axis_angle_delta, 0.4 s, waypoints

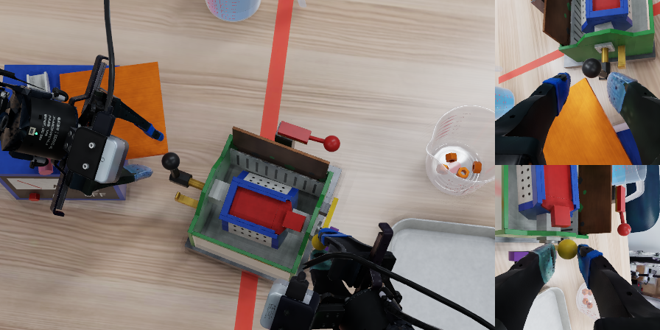R 254 -72 126, 72 41 -55, 65 -15 74, 18. L 326 118 129, 11 -79 -61, -88 21 -43, 33. Camera 57 -20 913, 33 4 -94, 13 -99 0

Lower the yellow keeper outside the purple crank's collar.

right position: -2.5 0.7 -3.1; rotation: -0.30 -0.95 -0.02 8.0; gripper: 1.8
left position: 0.0 0.0 0.0; gripper: 3.2
